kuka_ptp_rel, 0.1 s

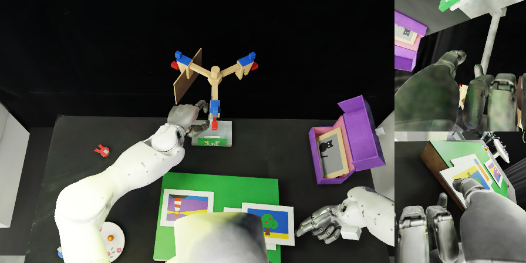R joints 104 -63 -56 85 -9 41 -20, 270 -270 62, -55 81 -20, -8 19 98, 22, tips -46 -82 196, -42 -110 196, -22 -77 99, -1 -79 92, 17 -86 81. L joints 88 -27 -16 67 -76 -20 -17, 639 31 163, 35 -53 -77, 93 20 29, 27, tips -45 81 195, -43 114 196, -20 76 100, 0 78 94, 19 84 83. Camera 49 44 1232, 45 1 -90, 2 -100 -1

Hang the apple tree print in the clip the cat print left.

R: PTP_REL {A1 -1.02, A2 0.67, A3 0.13, A4 -0.76, A5 3.37, A6 0.59, A7 -1.84}
R: GRIP(21.6)
L: GRIP(28.2)
